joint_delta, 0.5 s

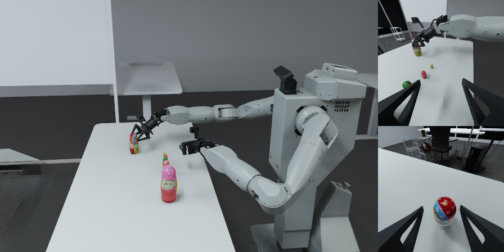R joints -61 -42 52 63 -54 -32 21, 885 -285 101, 76 45 -47, 51 -86 0, 78. L joints 51 41 -61 -110 62 25 5, 592 -79 128, 43 -87 -26, -90 -44 0, 88. Torso joints -520. Base. Camera 735 1764 911, -8 -94 -34, -100 8 0

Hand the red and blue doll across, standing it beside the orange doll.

R492514505471508509505456 L500500500500500500500501
